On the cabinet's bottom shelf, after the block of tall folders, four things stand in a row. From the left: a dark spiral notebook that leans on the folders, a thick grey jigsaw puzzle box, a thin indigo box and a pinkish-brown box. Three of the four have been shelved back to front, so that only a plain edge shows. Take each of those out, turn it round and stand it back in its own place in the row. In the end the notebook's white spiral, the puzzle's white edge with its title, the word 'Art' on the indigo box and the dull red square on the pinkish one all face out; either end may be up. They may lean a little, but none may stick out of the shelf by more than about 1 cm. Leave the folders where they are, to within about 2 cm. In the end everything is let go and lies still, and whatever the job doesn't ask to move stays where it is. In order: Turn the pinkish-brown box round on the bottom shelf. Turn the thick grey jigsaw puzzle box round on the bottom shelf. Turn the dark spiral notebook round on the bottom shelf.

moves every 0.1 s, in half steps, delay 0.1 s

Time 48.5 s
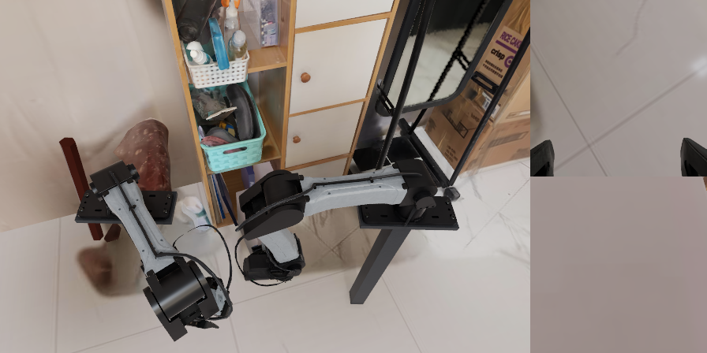C553 R498756380473567570593501536050 L470750328555583490469509405079

R521448473533478506490
R531454474533478506490
R545464467535474504490 L504502496500496496515
R555466466535470504490 L507506491497492494515
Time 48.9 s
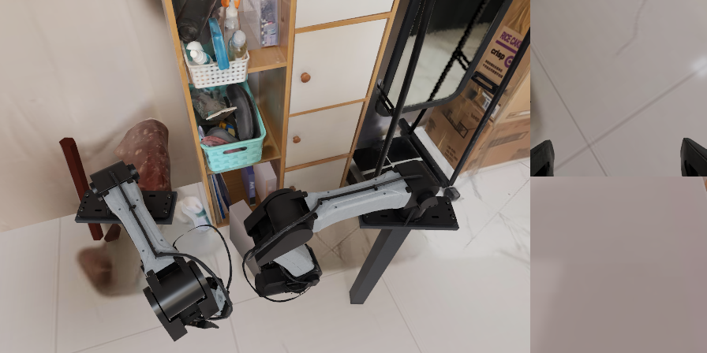C553 R500754368457564564584503554050 L470750328555583490469509405083

R544462479535478506490 L509506489497492492508
R540462477534476512490 L511508489497492492500
R535460472530474519490 L509508487497492492500
R532458482532480517490 L507506489497492494500
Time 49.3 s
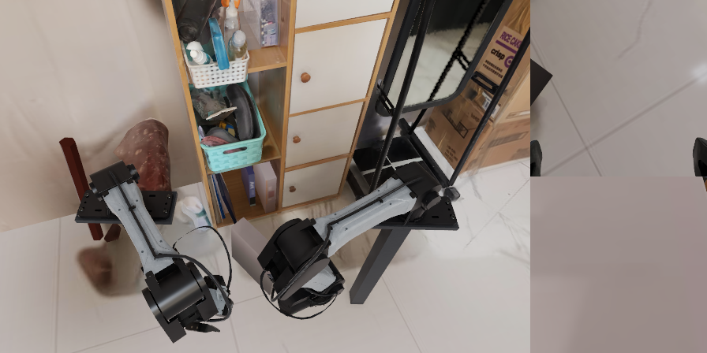C553 R507757358445562555572502570050 L471750328556582491474508404094

R532462478530480517490 L507506489497492494500
R527464469527478523490 L507506489499490494500
R520462478525482525490 L507504489499492494500
R512466466521478528490 L509502487497492492500
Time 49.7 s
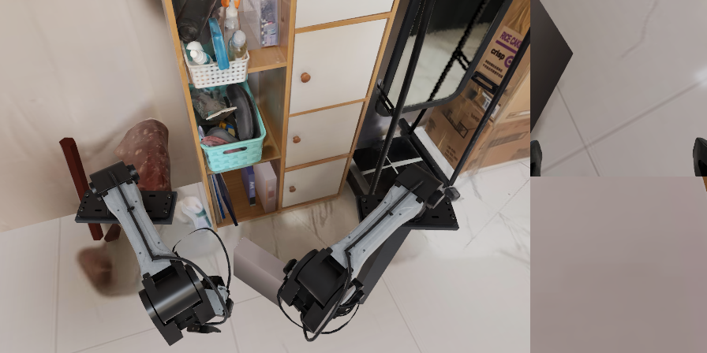C553 R514759349435561545556498583050 L471752328557582494478508403094

R503466455518476532490 L513502487495492492500
R500464466518482532490 L511502487497494492500
R502466464519476530490 L509504487497492492500
R504466461523472528490 L507504489497490492500
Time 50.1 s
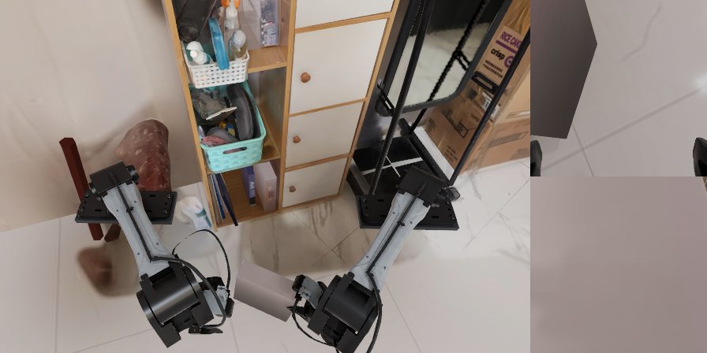C553 R518762339426559532539500592050 L471752327559581495482507402094

R502462480525480525490 L509502489497492494500
R496466478521480522490 L509502489497492494500
R489468477517482522490 L509502489497494494500
R491476477516480518490 L510502485497494492500
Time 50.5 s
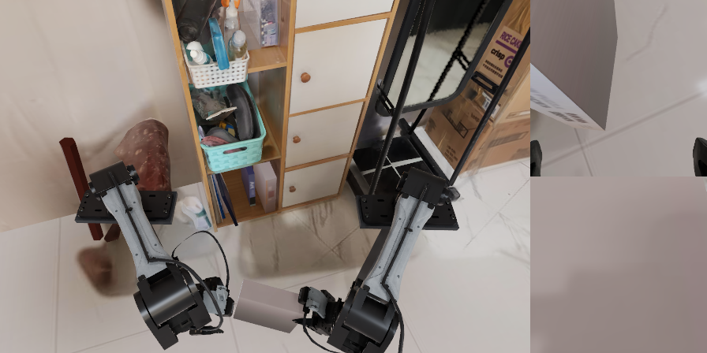C553 R520763332420556520523499597050 L472753328559580497487506401094

R491474487518486518490 L508502485497496494500
R485472492516488518490 L508502485497494492500
R481470492516490518490 L509502487497492492500
R482468498516494518490 L509502487497494494500
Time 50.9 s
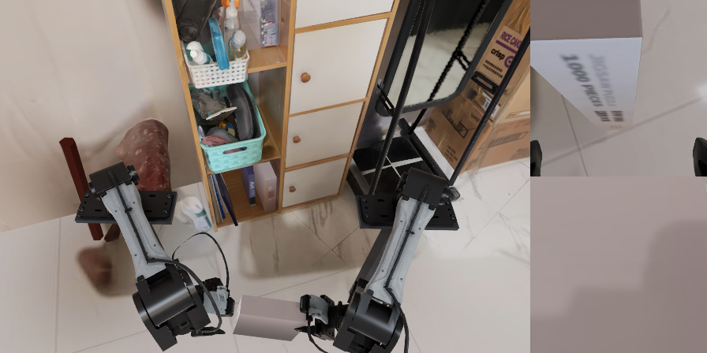C553 R520765327418556510511498599050 L472753327560580498490505401094

R486474504513500513490 L505500491
R489478509509504509490 L503498494500500498500
R491482509507504507490 L504498496
R493484511507504507490 L502498498502502500500
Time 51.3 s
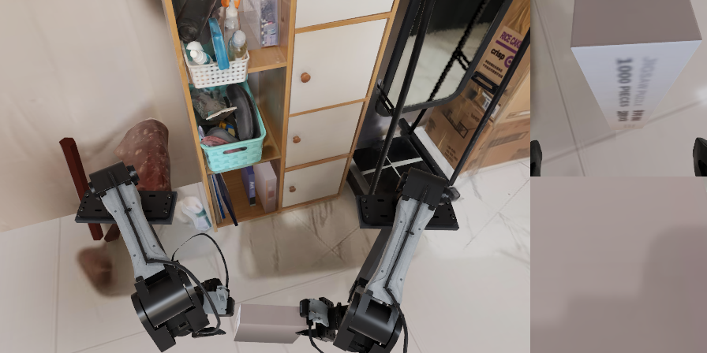C553 R520766325418557505504496600050 L472753327561579499492505400094

R493486513507506505490 L500498498
R489484513507506507490 L498498500502504502500
R485478512505508511490
R483472512506510513490
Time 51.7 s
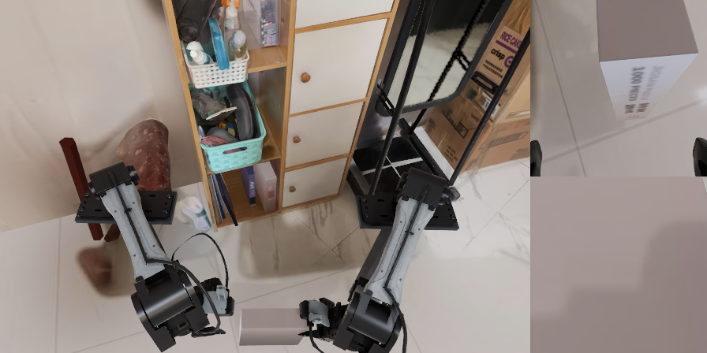C553 R522769325422562503501496600050 L472753328560580499492505400094

R479470512506510515490 L502498496
R479468510506512517490 L504498496
R479468512506512517490 L502498496
R479466510506512519490 L502498496
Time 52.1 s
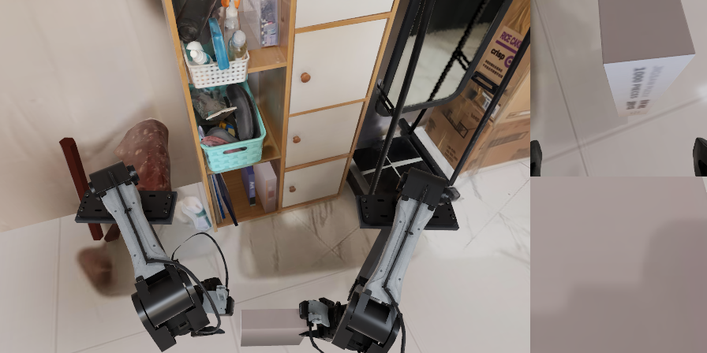C553 R522769325423563502500496600050 L472753328560580499491505401094

R479466510506512519490 L502498496
R477466511506512519490 L502498496
R477464511506512519490 L502498496
R479464510506512519490 L502498496
R479464510504512520490 L502498496
R479464510504512520490 L502498496
R479464510506512519490 L502498496
R500500500500500500490 L500500500
hold
R498496500
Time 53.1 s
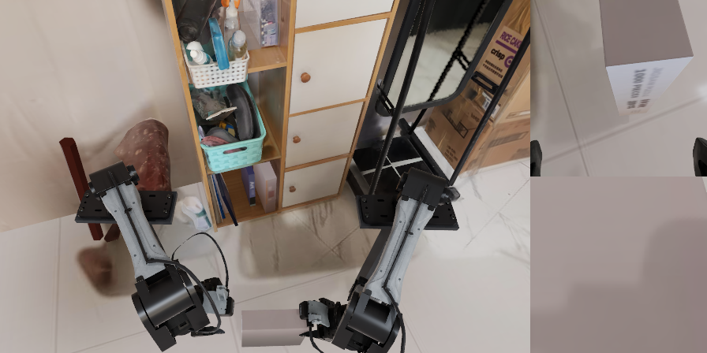C553 R523770325423564502500496600050 L472753328560580499491506401094

R489482505503506510490
R481474506504508514490
R479472506504510516490 L500500502
R479472506506510517490 L500500500
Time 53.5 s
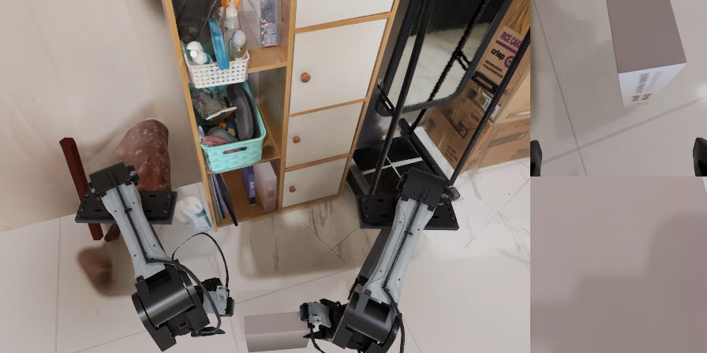C553 R525773324428569498496498600050 L472753328560580498490505401094

R479470508506510517490 L502500498
R477470509504510518490 L502500498
R477468509504510518490
R479470508504510518490
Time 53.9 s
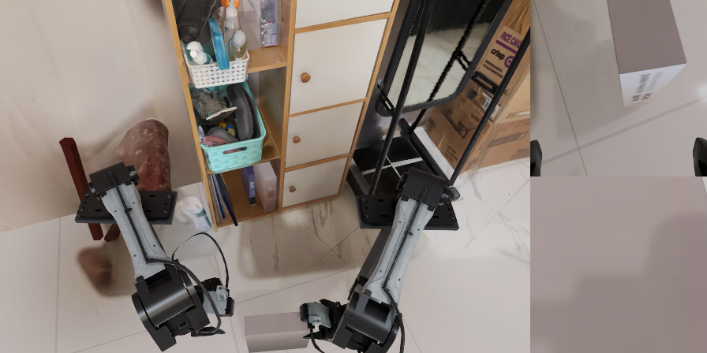C553 R525773324428569498496498600050 L472753328560580498490505401094

R479470508504510518490
R479468508504510518490
R477468509504510518490
R477468509504510518490
R479468508504510518490 L502498496
R479468508504510518490 L504498496
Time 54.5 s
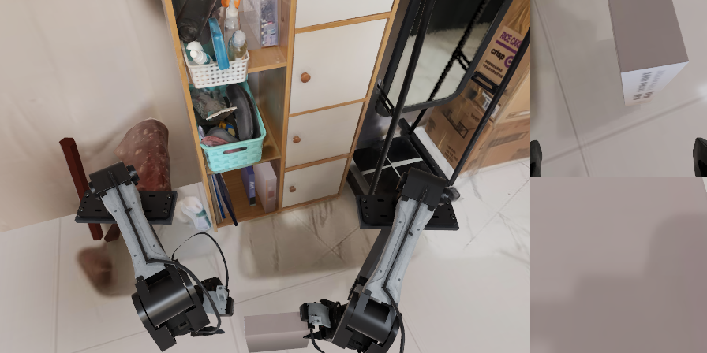C553 R525773324428569498496498600050 L472753328560580499490506401094

R477468509504510518490 L504498496
R477468509504510518490 L504498496
R479468508504510518490 L504498496
R479468508504510518490 L504498496
R477468509504510518490 L504498496
R477468509504510518490 L502498498
R471460511507512523490
R462444516509518531490
R456434519510522537490
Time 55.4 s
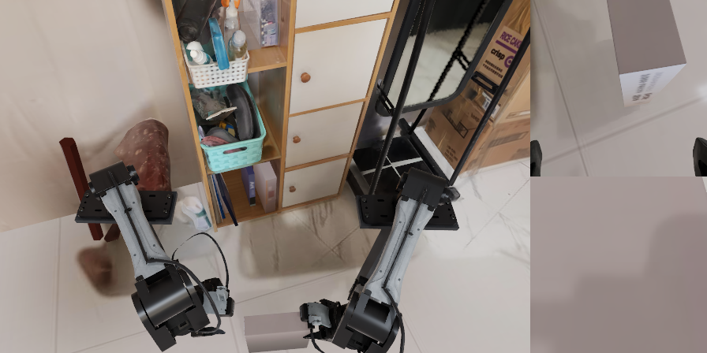C553 R525773324428569498496498600050 L472753327560580499490506401094

R458436517510520535490
R463442512508518531490
R466446506505514526490
R470450503505514524490
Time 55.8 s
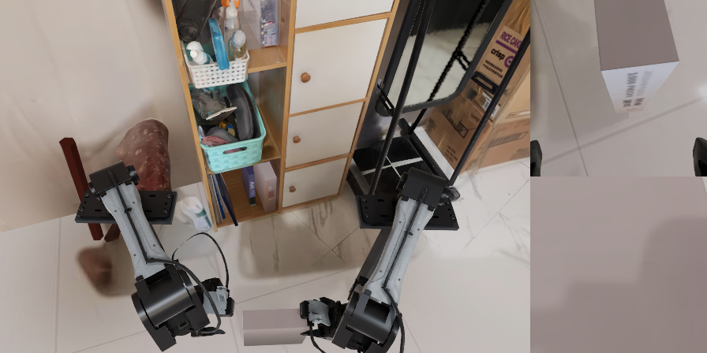C553 R524771326424565502499495600050 L472753327560580499490506401094

R470450503505514524490
R470452505505514524490
R470452505505514524490
R470452503505512524490
R472452503505512524490
R472452503504512522490
R472452505504514522490
R472452505504514522490
R472452505505512524490
R472452503505512524490
R500500500500500500490
hold
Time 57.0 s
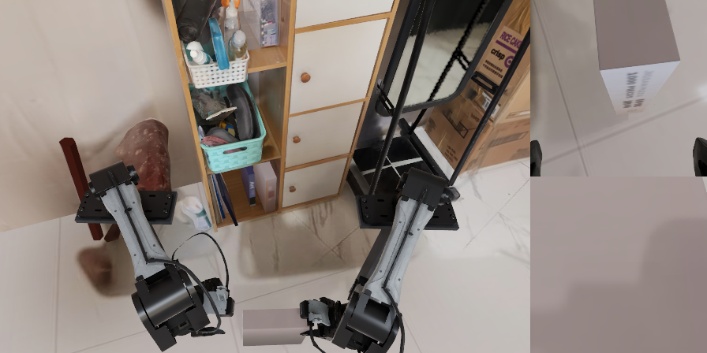C553 R523771326424565502499496600050 L472753327560580499490506401094

R498496500
R489484505503504510490
R480474504504508514490
R484478504503506512490
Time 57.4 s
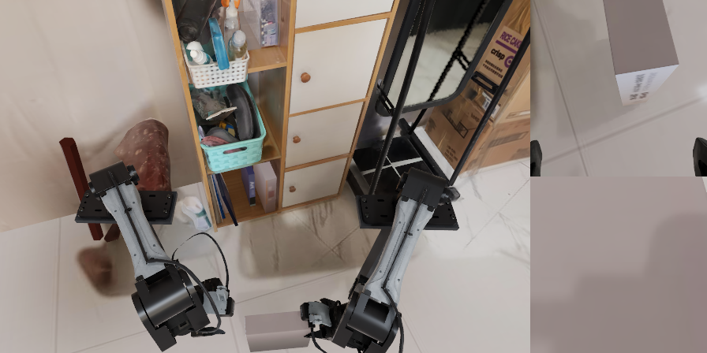C553 R526774325428570498495498600050 L472753327560580499490506401094

R492490503503504506490
R496494502500502504490
R492490505503504506490
R487484506503506510490
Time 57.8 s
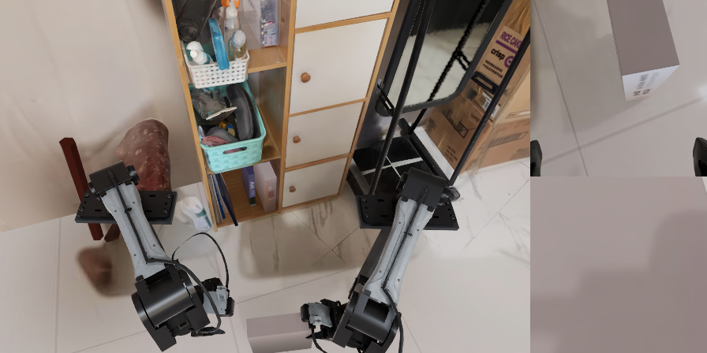C553 R528777325431573496493499600050 L472753328560580499490506401094

R480476502504508514490
R478474502504508516490
R478474504504508516490
R476474505504508516490
R476474505504508516490
R478474504504508516490
R476474505504508516490
R476474505504508516490
R477474507504508516490
R477474507504508516490
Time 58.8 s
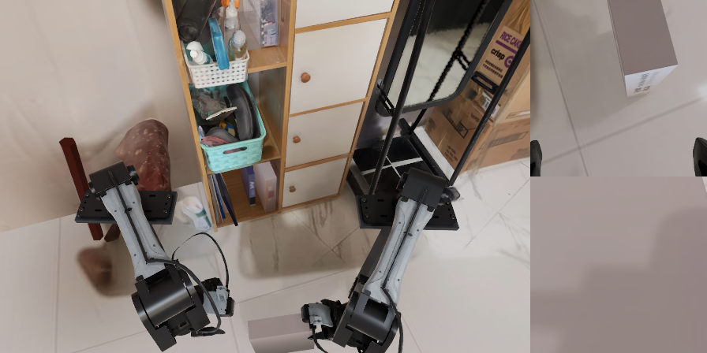C553 R528777325433574495492500600050 L472753328560580499490506401094

R477474507504508518490
R476472505504508518490
R474472505504510518490
R474472503504510518490
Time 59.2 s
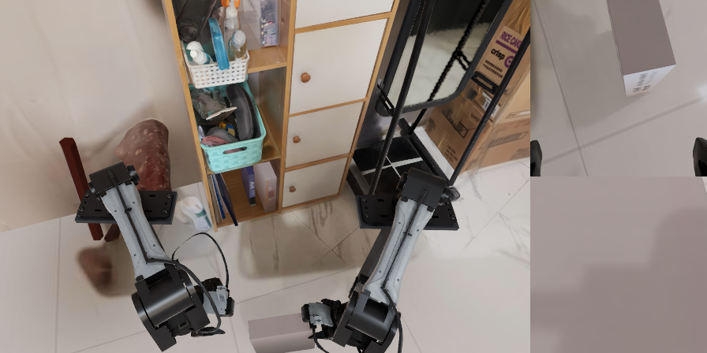C553 R529778325433574495492500600050 L472753328560580499490506401094

R474472503504510518490
R474470503504508518490
R474470505504508518490
R476472505504510518490
R476472505504510518490
R474472505504510518490
R474472505504510518490
R474470505504510518490
R474472505506510517490
R474472505506510517490
R474470505504510518490
R474470505504510518490
R474470505504510518490
R476470505504508518490
R476470505504508518490
R476470505504510518490
R476472505504510516490
R474470505504510518490
R474470505504510518490
R474470505504510518490
R476470505504510518490
R476470505504508518490 L500530502504496496500
R474470505504510518490 L503560506505494491500
R474472505504510516490 L501558508503494492500
R476470505504510516490 L508558515504488485500
R476470505504508518490 L525558505500482478500
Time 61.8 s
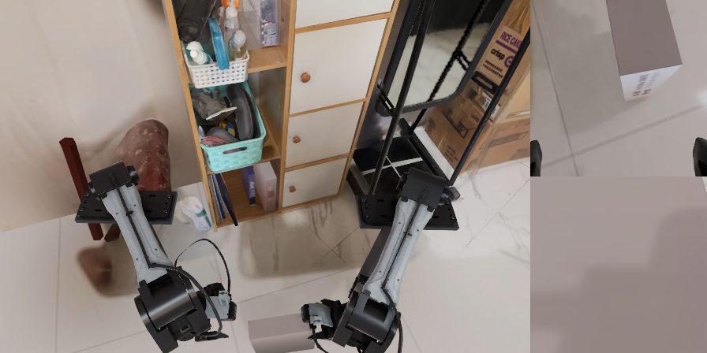C553 R529778325433574495492500600050 L474760327562578500493506400094

R476470505504508518490 L536568494497480472500
R476470505504508516490 L532572498499480474500
R476470505504510516490 L530574503502482478500
R476470505504510516490 L528572503504486481500
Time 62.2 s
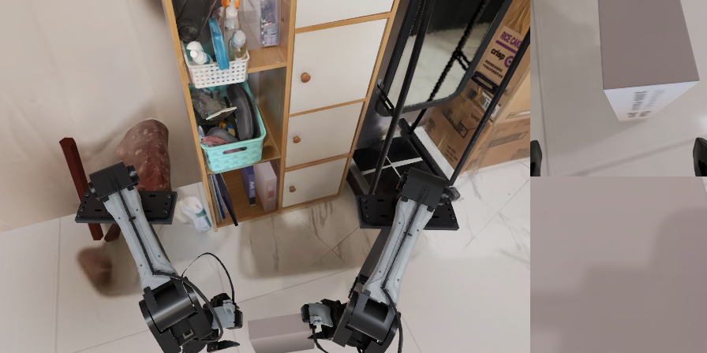C553 R529778325433574495492500600050 L480771324571571504502503400094

R476470505504508518490 L517548508505492487500
R476470505504508518490 L519534508503500494500
R476472505504508516490 L525530507504504500500
R476470505504510516490 L519526510506506501500
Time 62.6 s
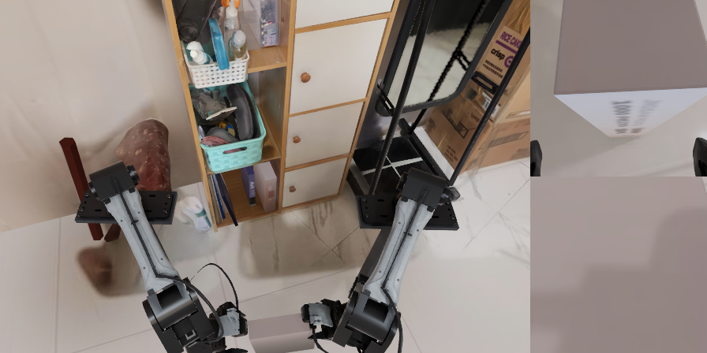C553 R529778325433574495492500600050 L484778321575566505506501400094

R476470505504510518490 L517522512504504504500
R476470505504508516490 L517518512502502502500
R476470505504508518490 L516518516502498500500
R476472505504508516490 L513506505502498498500
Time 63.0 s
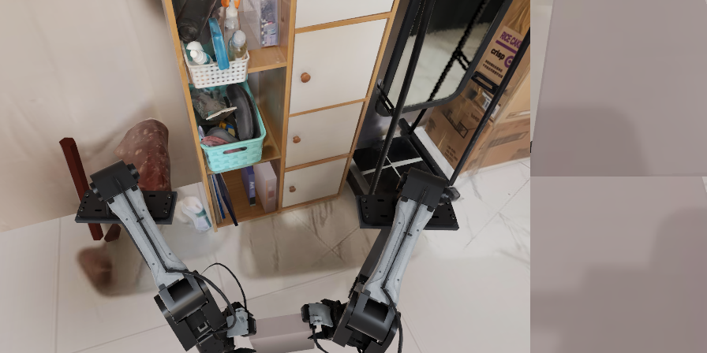C553 R529778325433574495492500600050 L489779321575566505506501400094

R476472505504510516490 L513492494500498496500
R476470505504510516490 L509492495
R476470505504508518490 L511492493
R476470505504508518490 L511492491
R476470505504508516490 L509492491
R476472505504510516490 L509494493
R476472505504510516490 L509494493
R476470505504510518490 L509494493
R476470505504508518490 L509494493
R476470505504510516490 L509494493
R476472505504510516490 L509494493
R476470505504508518490 L507494493
R476470505504508518490 L506496497
